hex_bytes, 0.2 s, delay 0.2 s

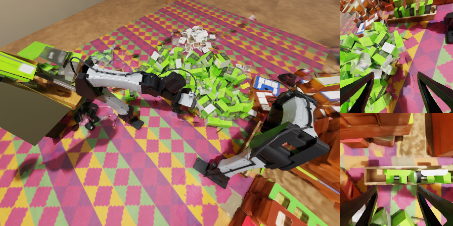R 553 553 158, 37 87 -34, -67 -1 -75, 80. L 104 484 286, 74 67 -1, -34 36 -87, 89. Camera 711, 0 90 44, 100 0 0

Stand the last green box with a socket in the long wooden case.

done
